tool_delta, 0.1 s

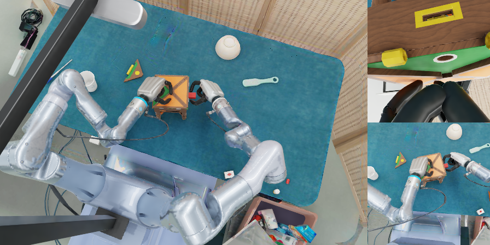R 33 1101 456, -88 47 -2, -1 2 100, 33, tips -22 89 119, -41 115 146, -39 76 93, -50 75 74, -64 75 60. L -48 1056 436, 76 64 -10, 21 -10 97, 14, tips 9 96 116, 33 107 145, 30 72 85, 43 78 70, 57 75 56. Camera 1224, 0 95 30, 100 0 0

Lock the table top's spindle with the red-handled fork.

R500502495499501500506t500500499i500500500 L501498501501500500501r500500500
